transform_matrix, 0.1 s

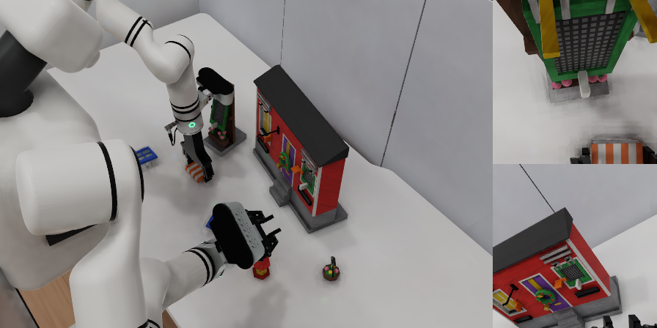R 303 -161 161, 86 21 -46, -5 -87 -50, 22. L 348 149 13, 8 0 -100, 1 -100 0, 61. Camera -104 -627 989, 41 54 -73, 80 -60 0
right matrix: 0.505 -0.054 0.861 0.303 -0.453 -0.866 0.211 -0.161 0.735 -0.497 -0.462 0.161; gripper: 0.022
left matrix: 0.997 0.013 0.082 0.348 0.013 -1.000 0.001 0.149 0.082 0.000 -0.997 0.013; gripper: 0.061

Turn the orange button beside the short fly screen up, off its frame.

left matrix: 0.997 0.006 0.081 0.348 0.006 -1.000 -0.001 0.148 0.081 0.001 -0.997 0.014; gripper: 0.062
